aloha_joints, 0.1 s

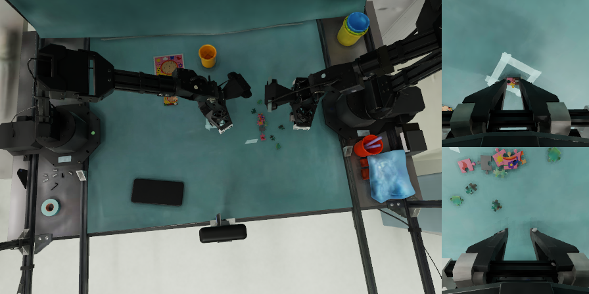R joints 0 -14 59 0 45 8, -3 -267 41, 0 0 -100, 99 -15 0, 33. L joints 2 33 -2 0 59 -28, 17 -1 15, 0 0 -100, -87 -49 0, 17. Camera -271 -8 861, 21 -1 -98, -10 -100 -1
[0.031, 0.572, -0.033, -0.001, 1.023, -0.480, 0.26, -0.001, -0.236, 1.021, 0.003, 0.783, 0.136, 0.49]

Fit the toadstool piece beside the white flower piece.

[0.066, 0.475, 0.068, -0.005, 0.990, -0.311, 0.20, -0.001, -0.236, 1.021, 0.003, 0.783, 0.136, 0.50]
